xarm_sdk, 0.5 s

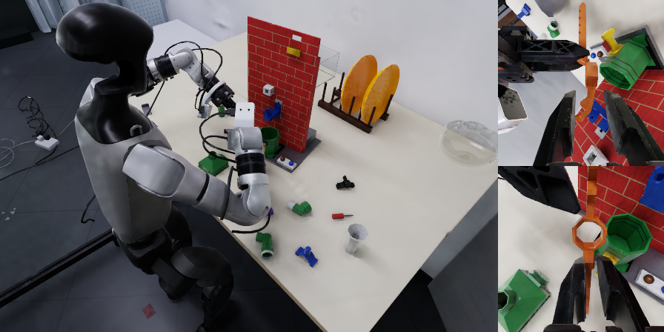R 314 -1 93, 57 54 -62, 71 -70 4, 10. L 328 44 126, 21 -83 -52, 56 53 -63, 26. Camera -118 -534 683, 44 54 -72, 77 -64 0
right.set_servo_cartesian([314.4, -1.4, 93.2, 176.3, -51.4, 48.2])
right.set_gripper_position(97)
left.set_servo_cartesian([327.7, 43.7, 126.4, -129.4, 35.5, 168.6])
left.set_gripper_position(261)

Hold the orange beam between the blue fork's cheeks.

right.set_servo_cartesian([314.5, -1.6, 93.1, 176.4, -51.3, 48.1])
right.set_gripper_position(0)
left.set_servo_cartesian([331.0, 30.5, 115.1, -130.0, 35.7, 167.8])
left.set_gripper_position(270)
